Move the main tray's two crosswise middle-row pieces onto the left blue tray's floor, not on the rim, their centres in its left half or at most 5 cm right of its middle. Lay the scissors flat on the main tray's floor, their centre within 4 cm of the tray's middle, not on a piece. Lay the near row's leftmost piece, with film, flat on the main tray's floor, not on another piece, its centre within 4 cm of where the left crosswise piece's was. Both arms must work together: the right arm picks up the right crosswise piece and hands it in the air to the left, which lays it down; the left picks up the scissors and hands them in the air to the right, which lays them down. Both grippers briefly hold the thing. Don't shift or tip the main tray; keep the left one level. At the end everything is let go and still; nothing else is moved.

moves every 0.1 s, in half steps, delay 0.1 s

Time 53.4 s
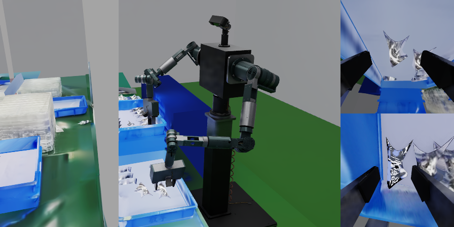C520 R470690711504599488459512590052e474644801 L491717585487591539405501468079e583654574

R501520498
R503524499
R503526497
R501518498
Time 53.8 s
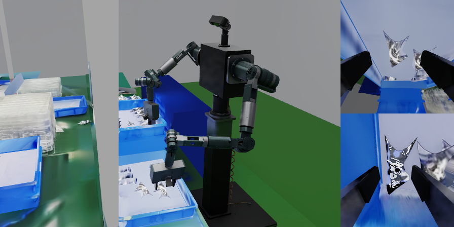C520 R471695710503599488459513590052e475645801 L491717585487591539405501468079e583654574

R501518498
R501524496
R503518499
R502510501
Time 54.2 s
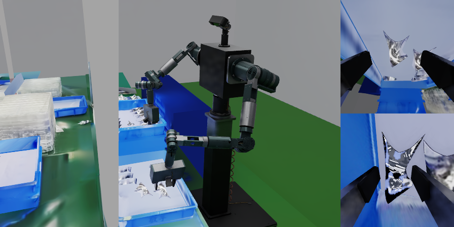C520 R471699709504599488459513590052e476647801 L491717585487591539405501468079e583654574

R500506500500500500460
R502502501500500500460
R500500500500500500461
R500500500500500500461
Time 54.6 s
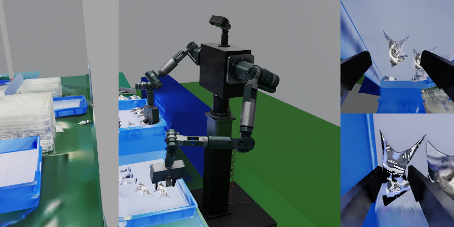C520 R471700709504599488459513590040e477647801 L491717585487591539405501468079e583654574

R499502502502500501461
R500488500
R503476499
R499474502
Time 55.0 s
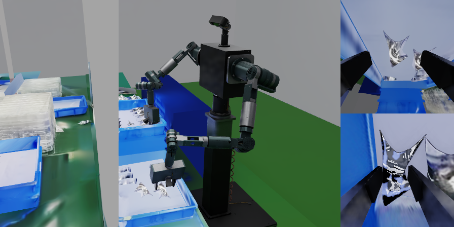C520 R471699710503599489459511590040e477647800 L491717585487591539405501468079e583654574

R498480499
R492482499
R486478503
R484476503
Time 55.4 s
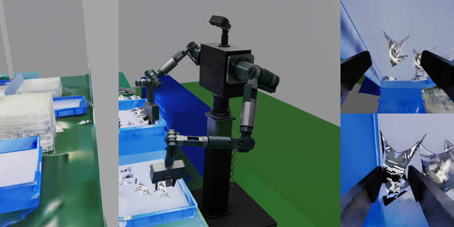C520 R470695710503599489459511591040e475645800 L491717585487591539405501468079e583654574

R486476503
R486478503
R491488501
R497496501
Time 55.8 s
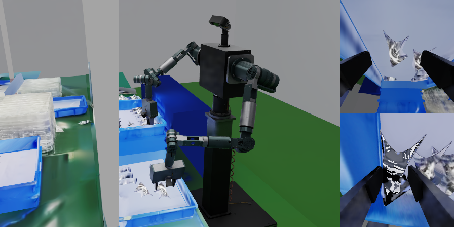C520 R468690710503599489459512591040e474643799 L491717585487591539405501468079e583654574

hold
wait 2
R486500497e497496497
R457502489500496500490e492486486
R425500483500492500490e487474476
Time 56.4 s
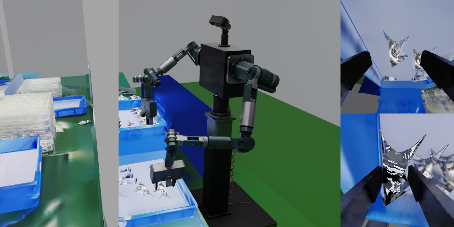C520 R466690710504599489458512590040e473641798 L491717585487591539405501468079e583654574

R406498483500490500490e485464471
R407498487500490500490e486460469
R422498493501492498490e488464474
R453496495e492476482
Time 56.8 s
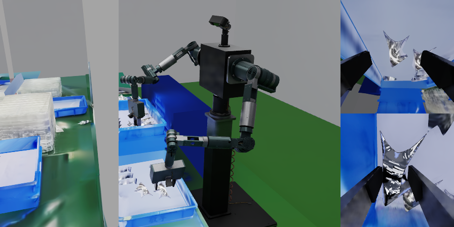C520 R447690707505599489452512587040e470635794 L491717585487591539405501468079e583654574

R481498499e498492495
hold
hold
hold
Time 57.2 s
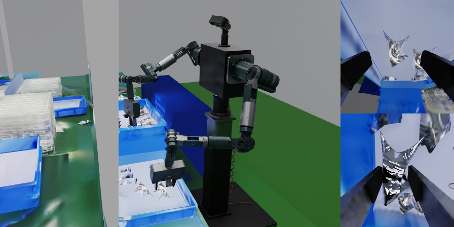C520 R442689706505599490451512586040e470633792 L491717585487591539405501468079e583654574

hold
R500512500
R501524498
R500528500
R502530501500498500490
R503528499
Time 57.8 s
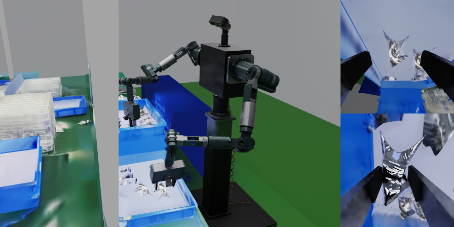C520 R442693706505599489451512586040e470634792 L491717585487591539405501468079e583654574

R503528499
R502520501
R502512501
R500510500
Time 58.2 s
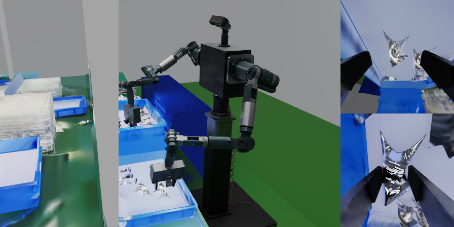C520 R442698705505599489450512586040e471636792 L491717585487591539405501468079e583654574

R500506500500500500514
R500502500500500500512
R500500500500500500507
hold
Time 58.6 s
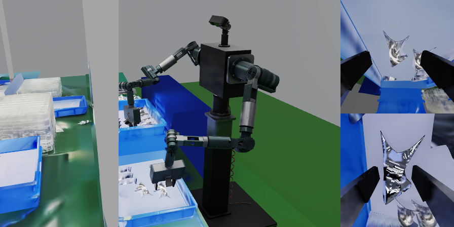C520 R442699705505599489450512586053e472636792 L491717585487591539405501468079e583654574

hold
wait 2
R500488500
R500476500
R498472499
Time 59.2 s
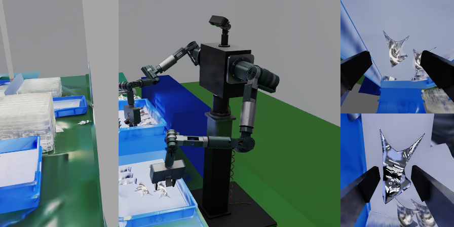C520 R443699706505599489450512586052e471636792 L491717585487591539405501468079e583654574

R498472499
R500480500
R499480504500500500528
R495476507500500500528
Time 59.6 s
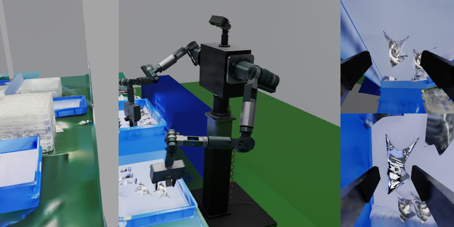C520 R443694706505599490449512586062e470634792 L491717585487591539405501468079e583654574

R495474509499500502508
R494474511
R494474511
R495474509
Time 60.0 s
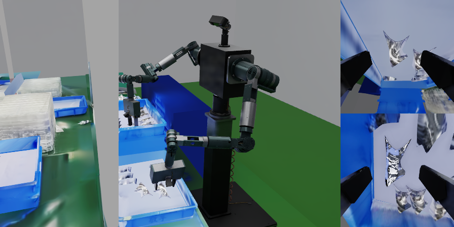C520 R442688708504599489449511585080e469632793 L491717585487591539405501468079e583654574

R495474509
R498484506
R499494502
R500498500
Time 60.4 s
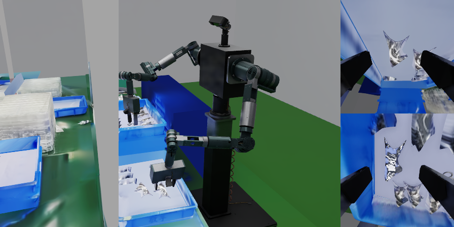C520 R441684709504599489449511585080e468631794 L491717585487591539405501468079e583654574

hold
hold
hold
hold
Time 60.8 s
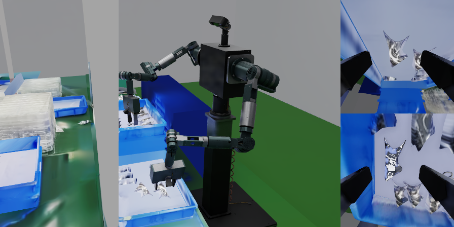C520 R441684709504599489449511585080e468631794 L491717585487591539405501468079e583654574

hold
hold
hold
hold
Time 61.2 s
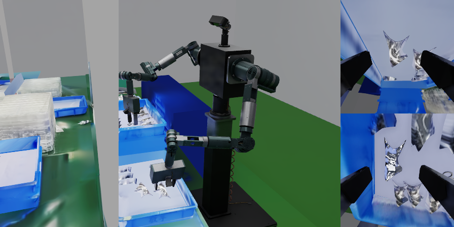C520 R441684709504599489449511585080e468631794 L491717585487591539405501468079e583654574

hold
hold
hold
hold
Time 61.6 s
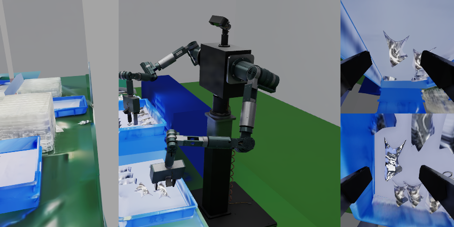C520 R441684709504599489449511585080e468631794 L491717585487591539405501468079e583654574

done
